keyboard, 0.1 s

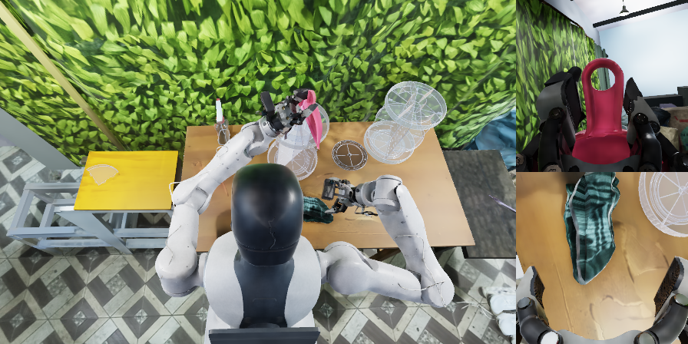R 255 1031 421, -59 76 27, 24 -15 96, 120. L 155 689 601, 72 -68 14, 29 11 -95, 41. Camera 1208, -1 89 46, 100 1 0

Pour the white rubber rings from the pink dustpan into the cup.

L> x41
